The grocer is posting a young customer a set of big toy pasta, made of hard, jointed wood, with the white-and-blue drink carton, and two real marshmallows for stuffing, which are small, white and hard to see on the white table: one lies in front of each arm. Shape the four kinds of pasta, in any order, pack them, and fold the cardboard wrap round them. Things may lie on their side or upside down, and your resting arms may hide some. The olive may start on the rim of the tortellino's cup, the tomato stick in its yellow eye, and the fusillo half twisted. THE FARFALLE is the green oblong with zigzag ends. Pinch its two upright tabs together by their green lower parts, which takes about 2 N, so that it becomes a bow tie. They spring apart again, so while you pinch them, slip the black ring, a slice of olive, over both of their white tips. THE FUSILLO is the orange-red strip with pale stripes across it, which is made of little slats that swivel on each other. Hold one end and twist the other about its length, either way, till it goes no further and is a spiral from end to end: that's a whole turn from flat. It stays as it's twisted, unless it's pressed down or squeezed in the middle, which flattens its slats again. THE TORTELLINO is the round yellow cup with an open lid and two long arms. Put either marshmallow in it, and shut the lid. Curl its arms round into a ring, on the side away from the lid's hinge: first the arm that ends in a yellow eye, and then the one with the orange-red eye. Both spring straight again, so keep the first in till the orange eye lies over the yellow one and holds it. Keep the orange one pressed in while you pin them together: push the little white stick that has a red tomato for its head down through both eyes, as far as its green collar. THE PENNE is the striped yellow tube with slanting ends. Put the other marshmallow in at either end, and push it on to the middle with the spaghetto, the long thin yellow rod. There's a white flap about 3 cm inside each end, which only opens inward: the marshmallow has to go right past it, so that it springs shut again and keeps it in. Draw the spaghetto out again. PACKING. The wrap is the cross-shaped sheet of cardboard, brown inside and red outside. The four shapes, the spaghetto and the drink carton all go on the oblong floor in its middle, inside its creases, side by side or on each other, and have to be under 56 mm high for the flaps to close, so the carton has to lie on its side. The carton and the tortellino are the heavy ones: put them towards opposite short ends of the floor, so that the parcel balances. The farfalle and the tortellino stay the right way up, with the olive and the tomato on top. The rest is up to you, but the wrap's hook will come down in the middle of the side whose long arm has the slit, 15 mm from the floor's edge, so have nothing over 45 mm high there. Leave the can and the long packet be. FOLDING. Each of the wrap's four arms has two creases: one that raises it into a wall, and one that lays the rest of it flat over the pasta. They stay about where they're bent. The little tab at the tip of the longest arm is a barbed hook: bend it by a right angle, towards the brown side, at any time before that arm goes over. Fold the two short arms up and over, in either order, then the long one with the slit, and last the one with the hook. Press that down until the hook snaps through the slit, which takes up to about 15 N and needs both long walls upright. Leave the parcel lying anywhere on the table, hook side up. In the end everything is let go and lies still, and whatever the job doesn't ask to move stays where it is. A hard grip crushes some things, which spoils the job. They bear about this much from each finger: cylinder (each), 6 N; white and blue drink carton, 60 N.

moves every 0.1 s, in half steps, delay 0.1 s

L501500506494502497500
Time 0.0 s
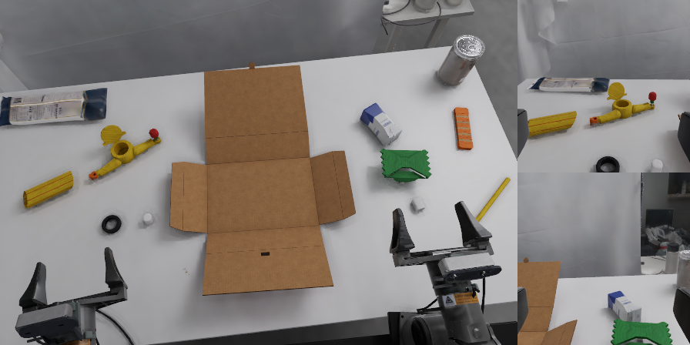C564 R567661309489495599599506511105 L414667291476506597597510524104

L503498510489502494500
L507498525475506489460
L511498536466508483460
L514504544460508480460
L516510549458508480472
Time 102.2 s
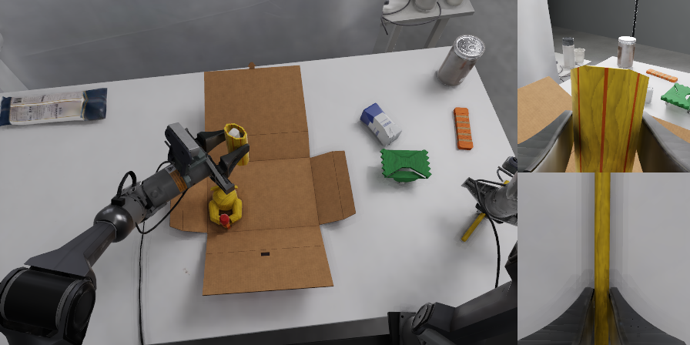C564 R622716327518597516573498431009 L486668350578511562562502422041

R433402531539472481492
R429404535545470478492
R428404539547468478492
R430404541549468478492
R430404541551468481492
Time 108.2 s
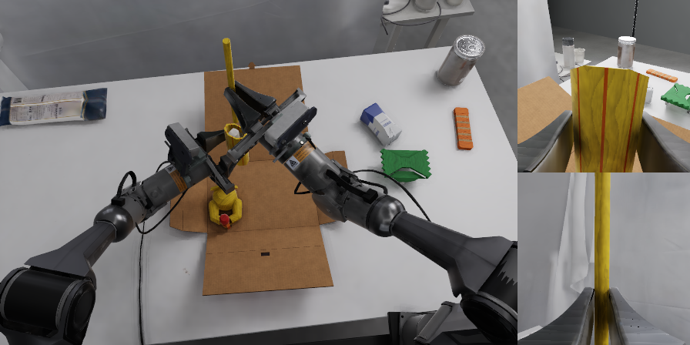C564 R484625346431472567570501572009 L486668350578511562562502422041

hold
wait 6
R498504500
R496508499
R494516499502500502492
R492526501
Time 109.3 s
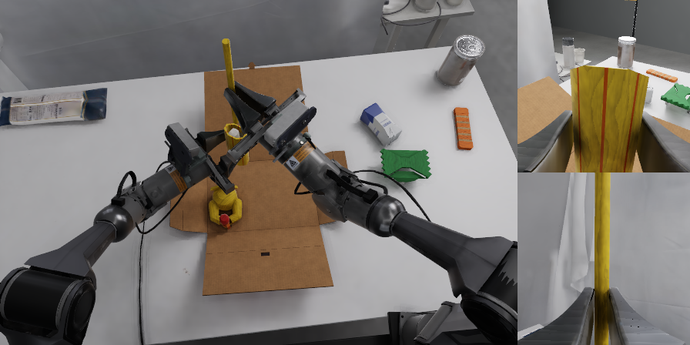C564 R484625346431472567569501572009 L486668350578511562562502422041

R494536501
R494548503
R495544503
R497536504
R497530504
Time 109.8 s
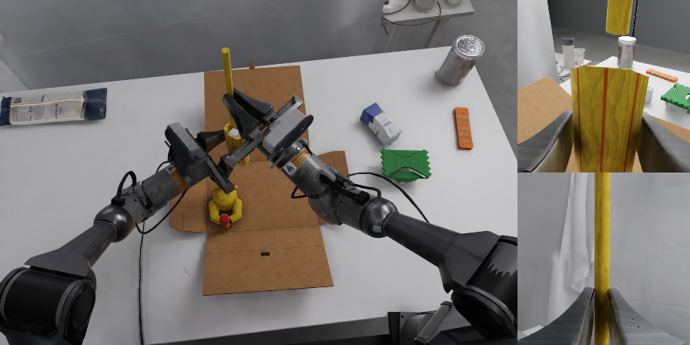C564 R483629345431470566569502572009 L486668350578511562562502422041

R497530504
R497536504
R498540502
R498540502
R498540502
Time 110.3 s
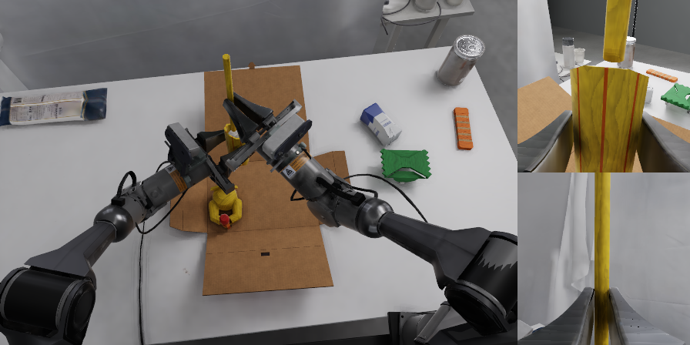C564 R483633345431470566569502572009 L486668350578511562562502422041

R497540504
R499540504
R499540504
R500540502
R498544502
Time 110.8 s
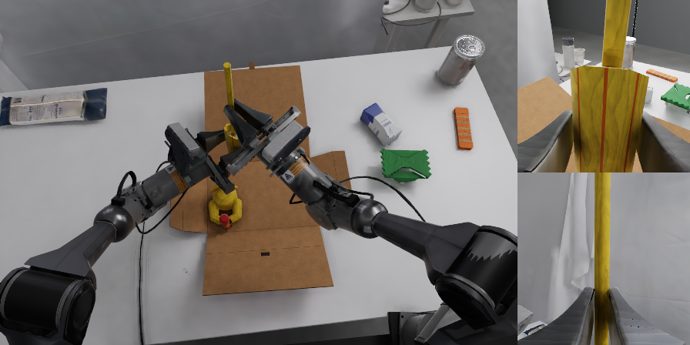C564 R483637346432469566569502572009 L486668350578511562562502422041

R498548502
R497552504
R497552504497500495492
R499546504497500495492
R499544504497500495492
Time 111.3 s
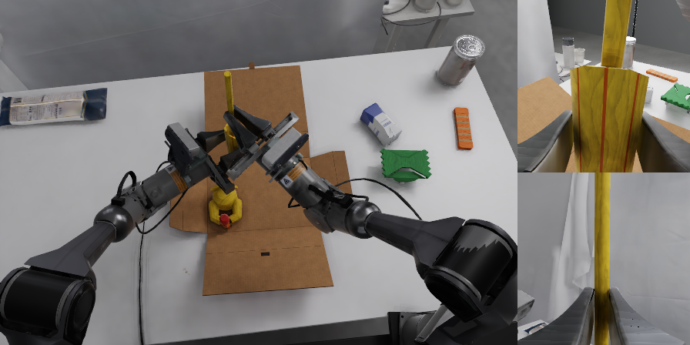C564 R482641345431469566569502573009 L486668350578511562562502422041

R499544504497500495492
R499546504495502495492
R501540504495502495492
R502536502
R502532502
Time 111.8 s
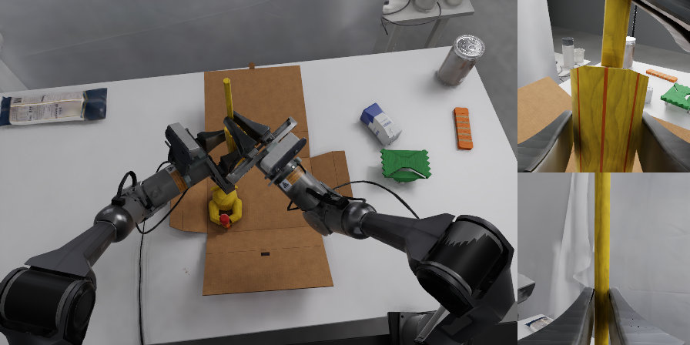C564 R482645345431470566569502573009 L486668350578511562562502422041

R502528502
R502526502
R504522503
R504520503
R503520505
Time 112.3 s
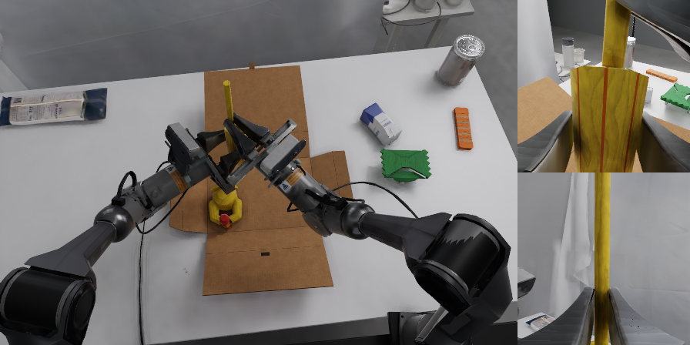C564 R482646345431470566569502573009 L486668350578511562562502422041

R504520503
R503518505
R502512502
R502504502
hold
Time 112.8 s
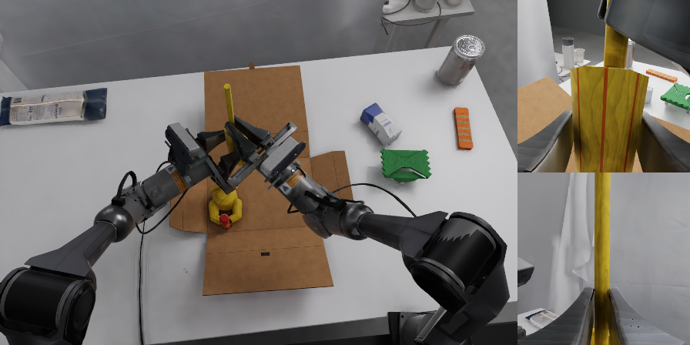C564 R482648345431472567569502572009 L486668350578511562562502422041

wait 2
R502492500
R502484500
R502468500
R502450500
R504428501
R504414501
R506402501
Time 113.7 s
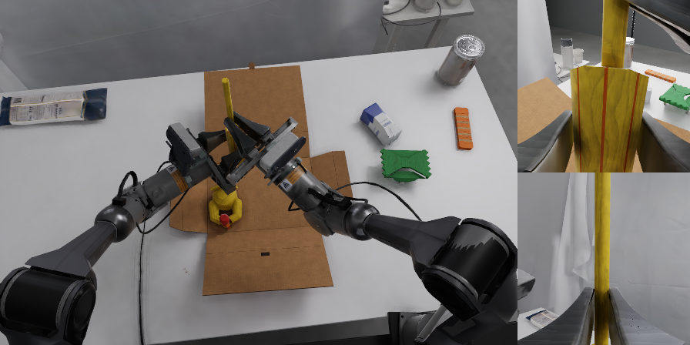C564 R482642345431473567569502572009 L487668350578511561562502421041

R506394501
R504418499
R503428496
R503430496
R503438496
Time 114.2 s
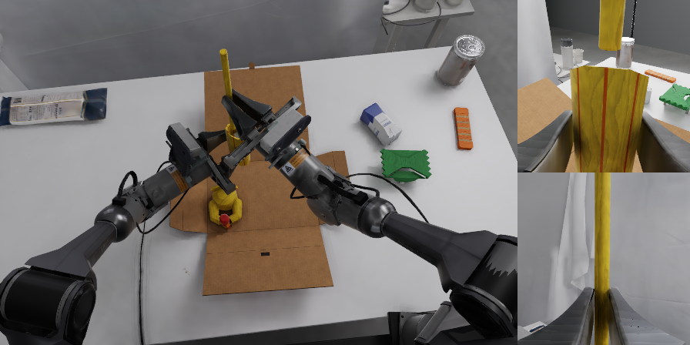C564 R482628346431473567570502572009 L487668350578511561562502421041

R503448494
R508474497501502496492 L500506502501500506490
R512492500499506490492 L500510502502498512490
R524512503495510479492 L501518506508496527490
R532528504492514471492 L503524508513494538490
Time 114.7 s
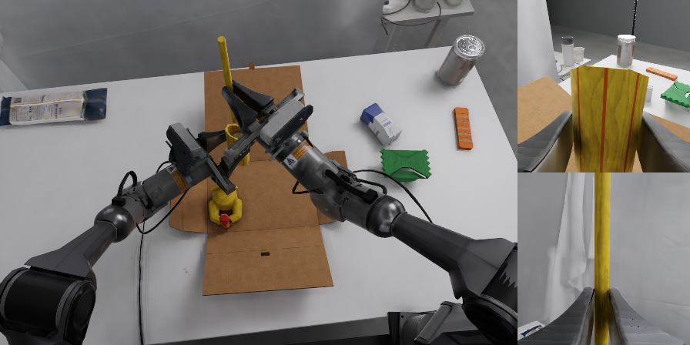C564 R484625346432476569572498570009 L486669350577514563563505422041

R540544505487516464492 L507528511516492547490
R542554506485514460492 L509530511516492549490
R544558506481512459492 L506532513516492549490
R544560506481510459492 L504530515516490549490
R544564504479506459492 L504532517516490547490
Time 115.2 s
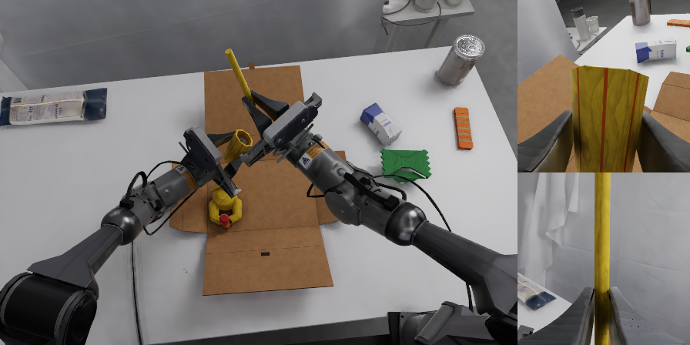C564 R492636348436502577576484563009 L487677352566532568559534427041

R544566504477502459492 L504532515516490547490
R544568502475500460492 L502526512513492538490
R542570500475498460492 L503524510508494529490
R542568500475496462492 L503516506504496517490
R542564502475494464492 L503510505501498508490
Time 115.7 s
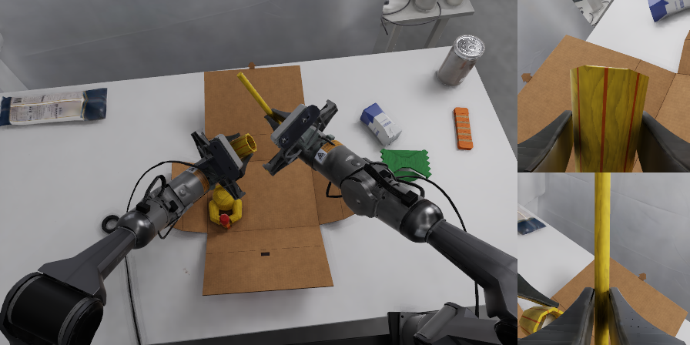C564 R503655350443537574569473567009 L487682354554540574551555433041

R528536502483496477492 L504506503
R524540501481492479492 L504506503
R524546503476492481492 L504506503
R522544503478492481492 L504504503
R518540500480492485492 L504504503
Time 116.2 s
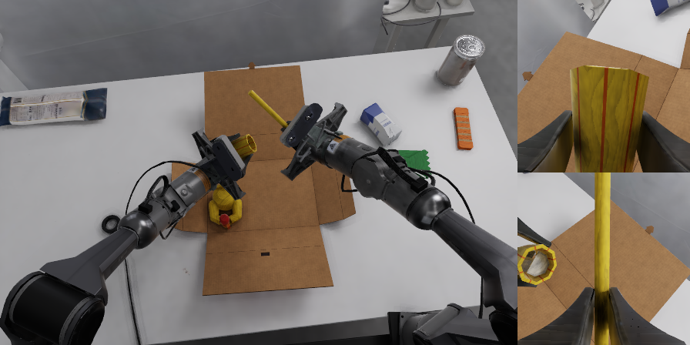C564 R508664351448554566563472573009 L487682354554541574550555433041

R516534500483492490492 L504502501
R514528502485492490492
R510522501485494492492
R506516501487496494492
R504510499490496497492
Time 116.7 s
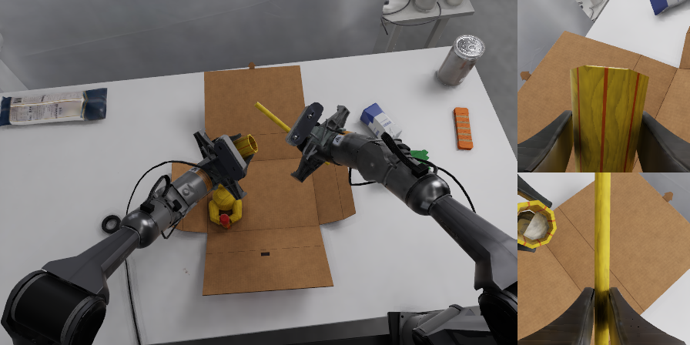C564 R512672351450565557558477578009 L488682354554541574550555433041

R504508499492496497492
R504508501492494497492
R504508501492496497492
R504510501492496497492
R502506498494496499492
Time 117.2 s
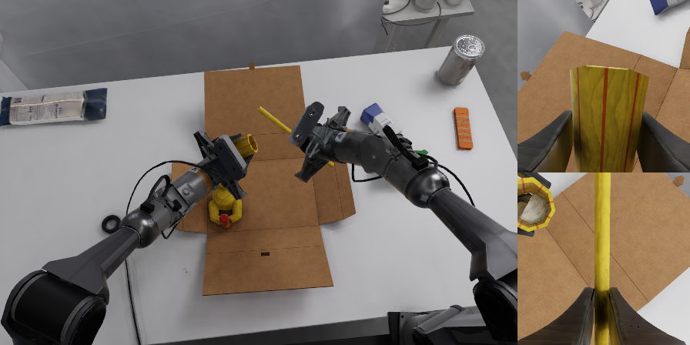C564 R514675351450569553556478580009 L488682354554541574550555433041

hold
R496494497
R496494497
R496494497
R498494500
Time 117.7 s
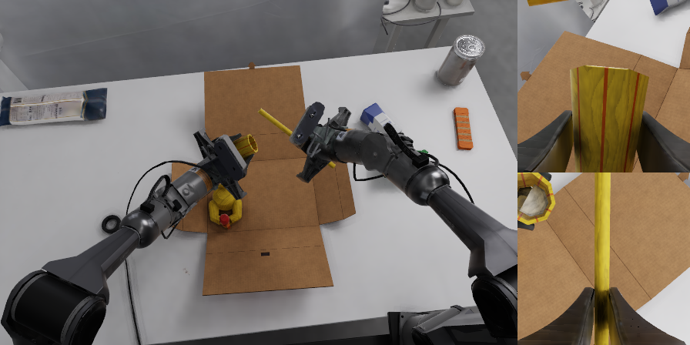C564 R514675351450569551555479581009 L488682354554541574550555433041

R498496500
hold
hold
hold
R512500500 L498504502499500508490
R527500498 L498508502498498514490
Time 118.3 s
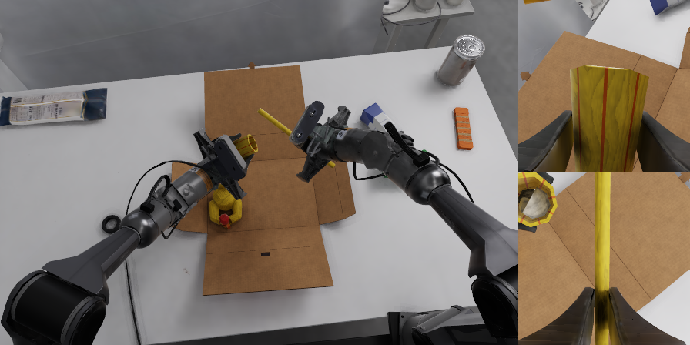C564 R514675351449569551555480581009 L488682354553541574550555433041

R553502495498500498492 L497516504495496525490
R574502488 L497524504491494535490
R556500485 L495518503492496527490
R553504481499496496492 L494522501490494529490
R558508478497494495492 L494526503485494534490
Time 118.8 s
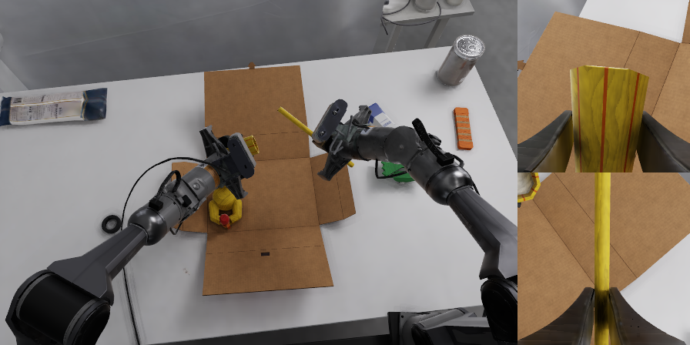C564 R526675351450571550555481581009 L487686355541555573540561431041

R556520471492486487492 L495532503484494542490
R547528468486480482492 L492536503482496546490
R535538464481474475492 L490538501478494543490
R531544466479470473492 L490538501476494543490
R531554468480470471492 L490538499472496541490
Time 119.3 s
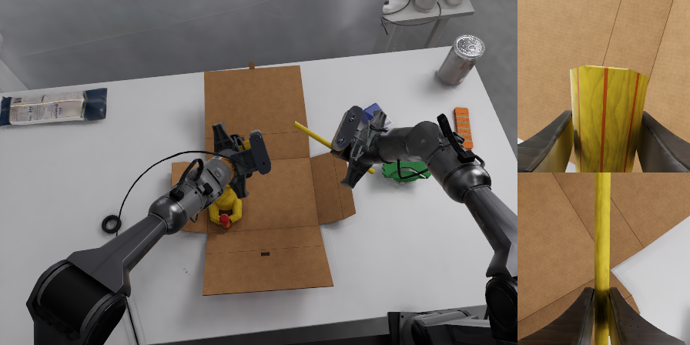C564 R534680346453580538543483589009 L487693356521572566525561425041

R531558468478470469492 L490540499470496540490
R533564468478470469492 L488542498468498540490
R530562470480472471492 L488540496469498536490
R523548477485478478492 L490530497476498525490
R517540480488482482492 L491524495481498520490
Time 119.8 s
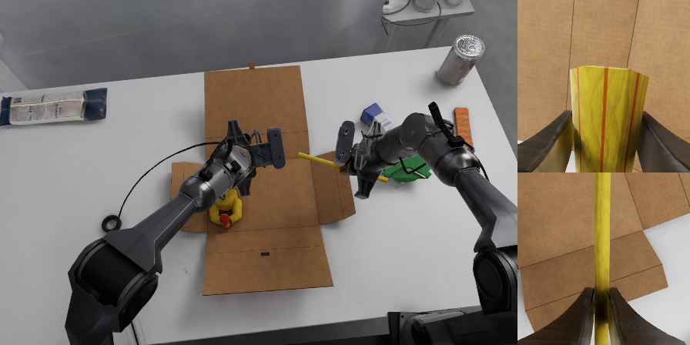C564 R540691341463591518524490597009 L486701357500586551513550414041

R514536484490484485492 L492520497483500518490
R512534484490486486492 L492518497484500516490
R512530485491486489492 L492516497484500514490
R510524485493488489492 L492514497486500510490
R508516489495490491492 L494508497491500509490
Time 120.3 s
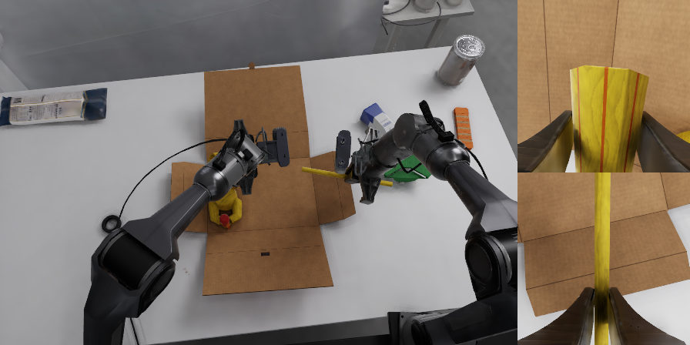C564 R542697339469595510516494599009 L485705357492591541508542409041

R506516489495492491492 L492508497493500507490
R506518489495490491492 L492508497493500507490
R508520489495490491492 L494510497491500509490
R508518489495490493492 L494508497491500509490
R505512491495492493492 L494506497493500505490
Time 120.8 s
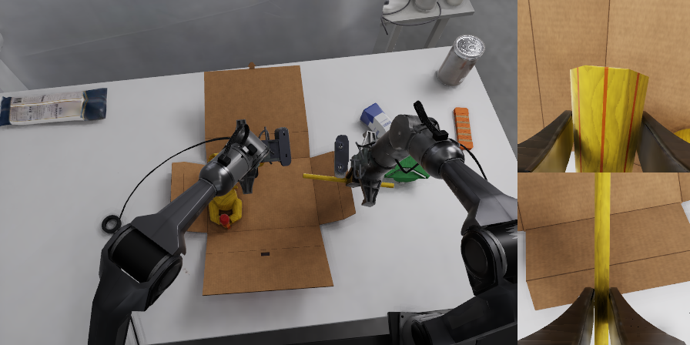C564 R543700338472596507512496599009 L485706357489592537507538408041

R503508490497494495492 L495502495
R503506492 L494500497
R501504492 L494500497
R501504492 L492500499
R501504492 L494500499
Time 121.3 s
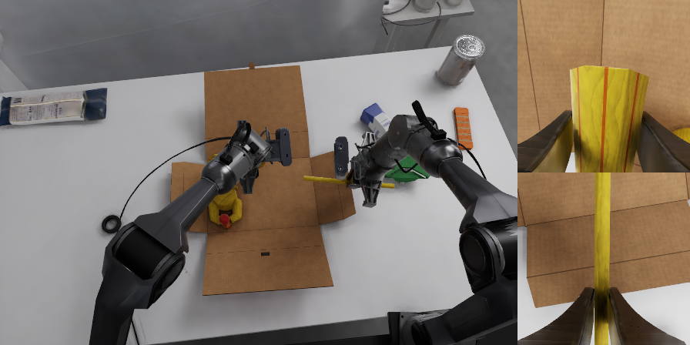C564 R544700338473596506511497599009 L485707356488593536507536407041

R501504492 L496500499
R503504494
R501502494
R501502494
R501502496
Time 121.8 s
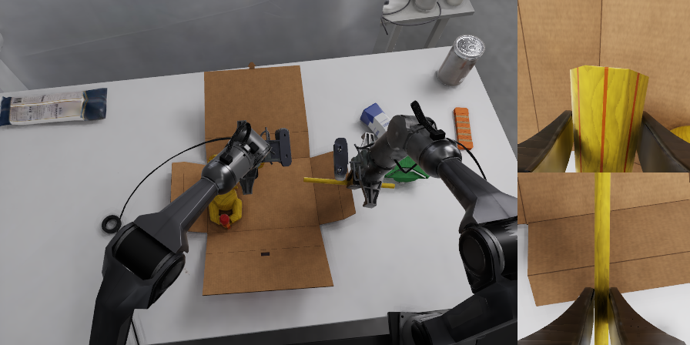C564 R544701337474596505509497600009 L485707356488593535507536407041

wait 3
L498508500
L500516500
L500528500
L502536502
L502540502
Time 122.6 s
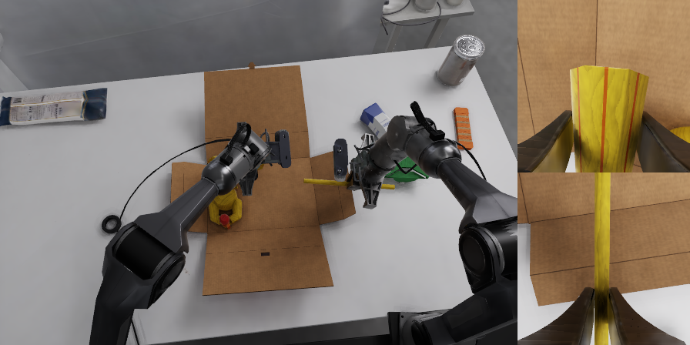C564 R544701337474596505509497600009 L485709355488593534506535407041

L499532504
L499526504
L501522506
L501524504
L501526504
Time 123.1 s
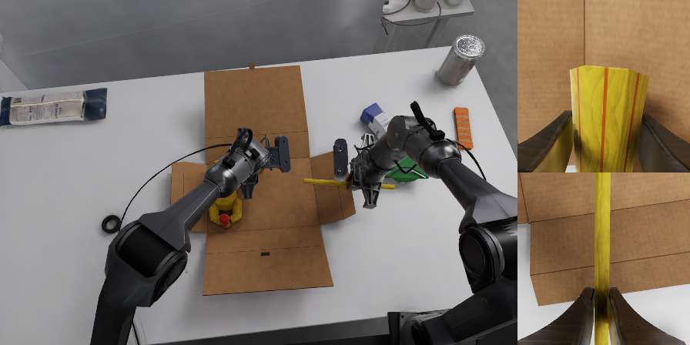C564 R544701337474596505509497600009 L485714355488593534507535407041

L499520504
L499518504
L499516504
L499514504
L499510504
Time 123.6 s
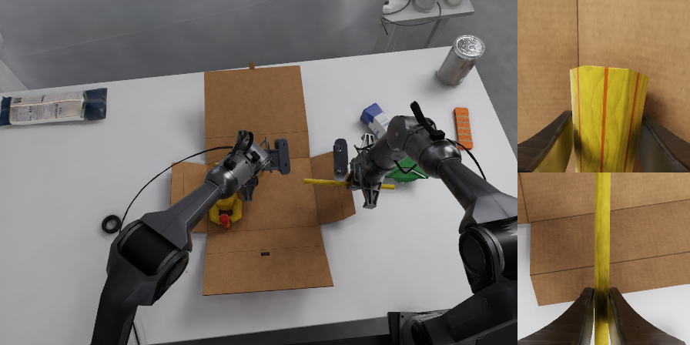C564 R544701337474596505509497600009 L485716355488593534507535407041

L499508504
L501508504
L500506502
L500504502
L500502500500500502514
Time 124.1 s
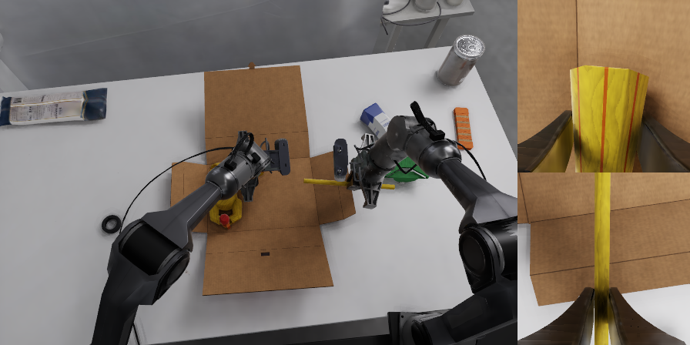C564 R544701337474596505509497600009 L485717356488593535507536407041

L500502500500500502510
L500502500500500500508
hold
hold
hold
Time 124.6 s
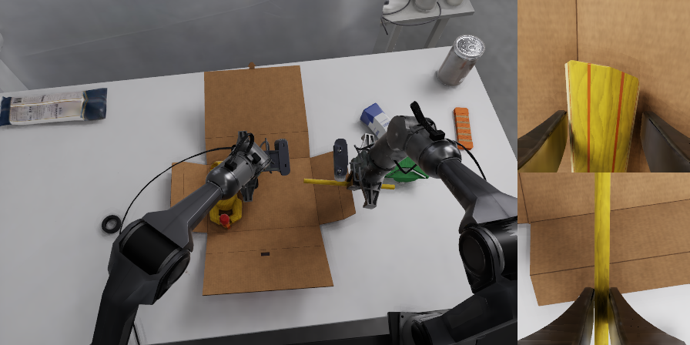C564 R544701337474596505509497600009 L485717356488593535506536407050

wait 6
L503484494
L503470490
L505444480500502502500
L506422473502504502500
L505436476
L496444481507514505500
L488452484511522508500
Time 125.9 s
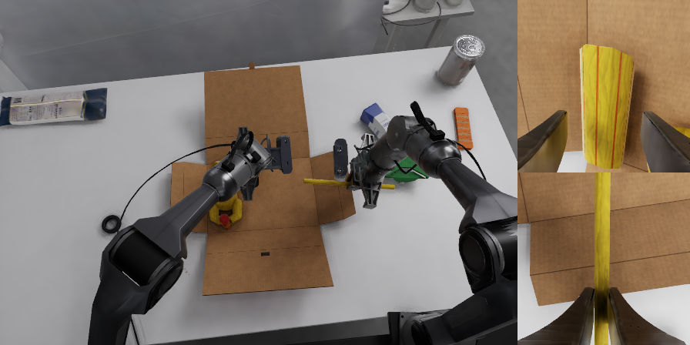C564 R544701337474596505509497600009 L485706352488592538503538408050

L480456487517532510490
L479458493522540513490
L478460497524544513495
L478462497526544514500
L476460497527544512500
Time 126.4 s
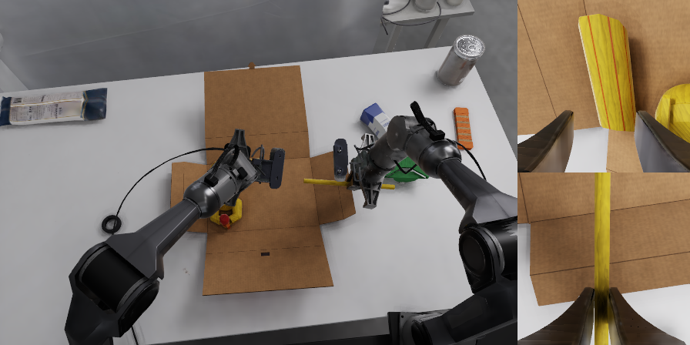C564 R544701337474596505509497600009 L480699349493585552476549416041

L476460499527544512500
R486500502 L476460499527544512500
R469498506 L474462498527544512500
R444496511 L474464498527540512500
R425494518 L476466499525538511500
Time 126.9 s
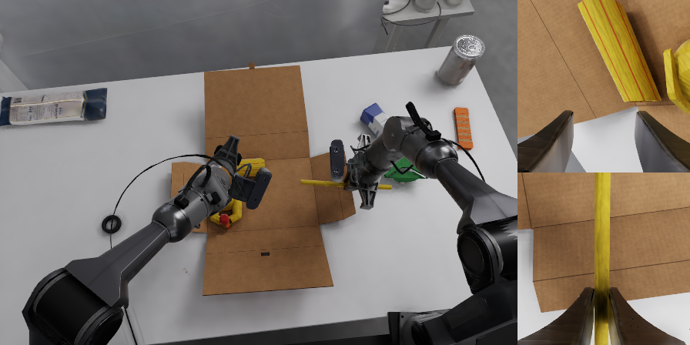C564 R538700337474596505508497600009 L475693347505575566451559436041

R427494518 L482472500521530511500
R425498518 L484472500519530511500
R421502517 L482474498519528509500
R423504518 L482474498519528509500
R419508517 L480474497521528509500
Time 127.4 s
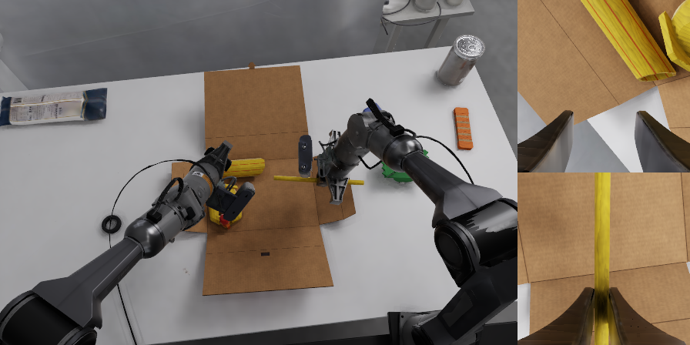C564 R524701340474596505508497600009 L472689346514568572438563453041

R417512519500504502492 L480474497521530511500
R421514517 L480476495519528511500
R421518517 L480476495520530513500
R417520519 L479476493522530513500
R427518518 L481478493521526511500
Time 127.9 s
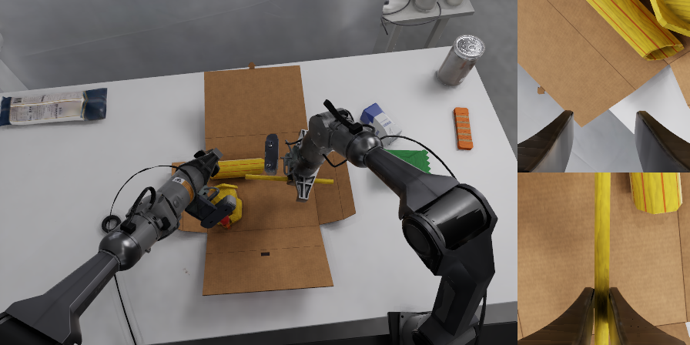C564 R506705342474597504508499600009 L467685345525559577426563476041

R439516516 L479476493524528513500
R448514513 L475472493528532516500
R466508512 L469470490532536518500
R483502510 L467470489532536518500
R493498509 L469472488532536520500
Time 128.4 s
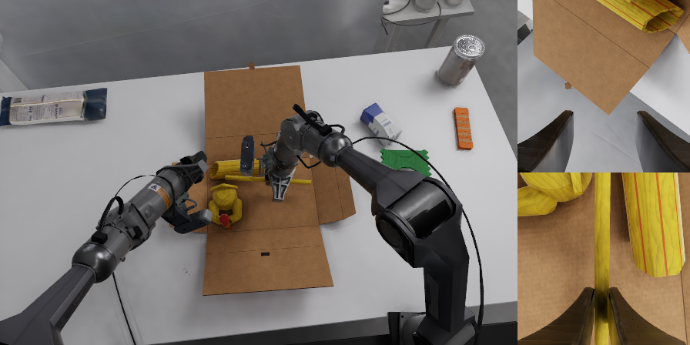C564 R498708343474597504508498600009 L460680343537548580418557504041

R495496509 L472476486530534518500
R495498507 L481482489524526513500
R495498507 L483484490520522513500
R497500506 L485484492516518512500
R497498504 L485486492515518510500
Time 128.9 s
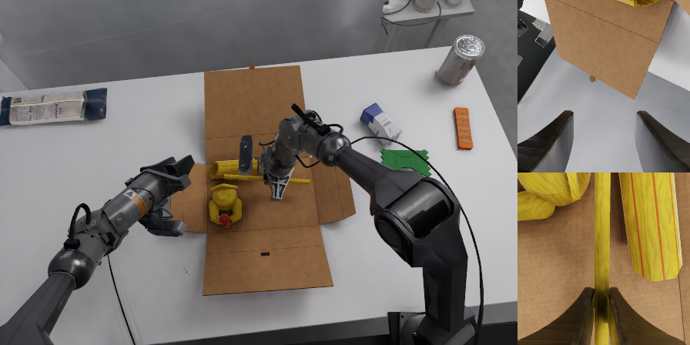C564 R498707344474596504509498600009 L455677341546540579416548525041

L487488492515516510500
L491492493511514508500
L489492494511512508500
L487492494511514508500
L491496495509512507500
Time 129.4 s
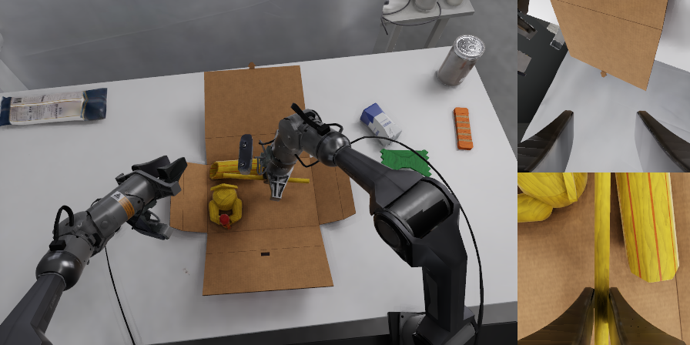C564 R498707344474596505509498600009 L453675340551536578416542536041

L497500495505508505500
hold
L498504500
L498504502
L498504502
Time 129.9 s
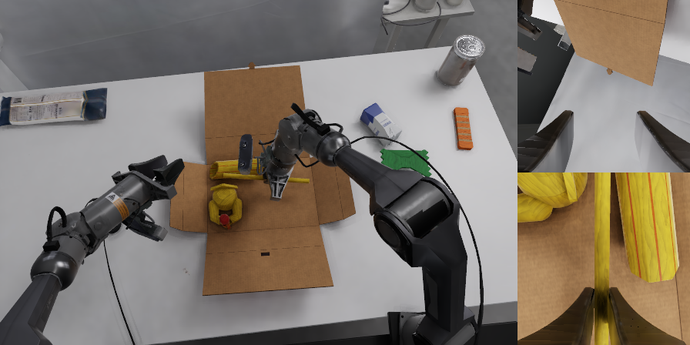C564 R498707344474596505509498600009 L452675339553535577417540538041

hold
hold
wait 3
R502508500
R502516500
R504530499
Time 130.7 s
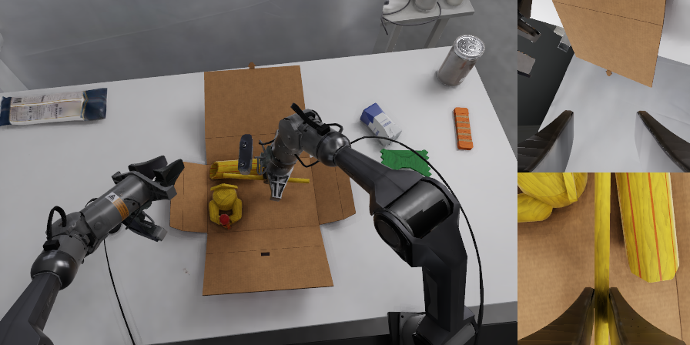C564 R498708344474596504509498600009 L452675339553536577417540539041

R506538499
R506540499
R504528499
R502524500
R502520500
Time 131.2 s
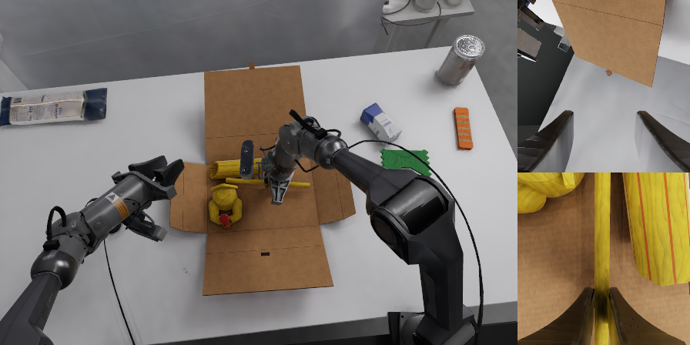C564 R499713344475597504509498600009 L452675339553536577417540539041

R502522500
R502524498
R502518498
R502516498
R502514500
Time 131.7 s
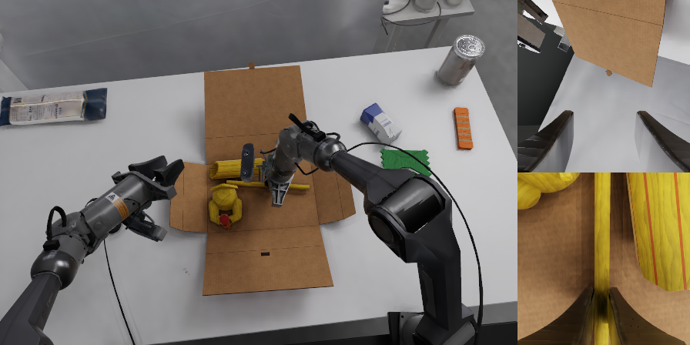C564 R499716343475597504509498600009 L452675339553536577417540539041

R502512500
R502510498
R502508498
R502508498
R502506498
